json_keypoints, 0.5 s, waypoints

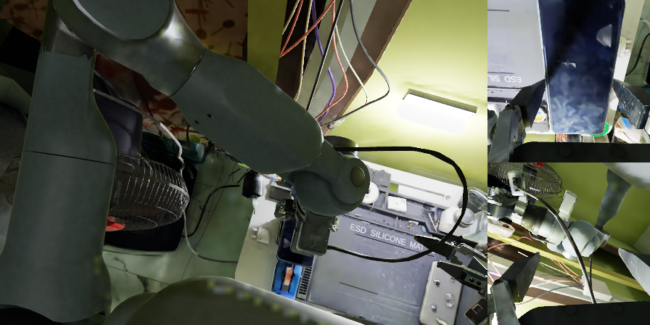R 262 -191 348, 5 99 15, -50 -11 86, 93. L 296 -28 112, 0 0 -100, -9 100 0, 74. Camera 99 31 968, 31 11 -94, 32 -95 0
{"right": {"points": [255.9, -309.5, 330.1, 290.2, -184.9, 299.8, 233.0, -197.2, 397.0]}, "left": {"points": [295.9, -27.3, 231.7, 291.6, 19.3, 111.6, 299.9, -74.5, 111.7]}}

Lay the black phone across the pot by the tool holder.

{"right": {"points": [255.9, -309.6, 330.1, 290.4, -185.0, 299.5, 232.9, -197.3, 397.4]}, "left": {"points": [296.8, -27.2, 223.5, 294.4, -0.6, 103.4, 299.3, -54.5, 103.5]}}
